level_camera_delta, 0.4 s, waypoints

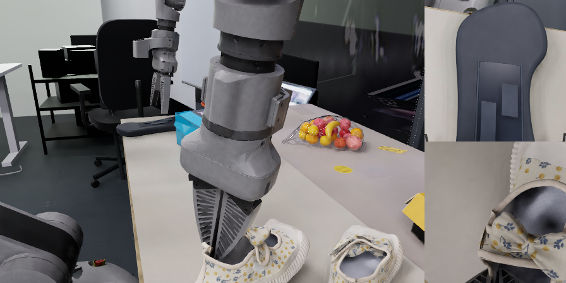R 6 275 349, -11 98 14, 83 17 -53, 3. L -174 277 1074, -13 99 -7, -45 0 89, 103. Camera 358, 0 35 94, 100 0 0

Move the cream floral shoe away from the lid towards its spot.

R505507519500499500497 L500500500499499500501
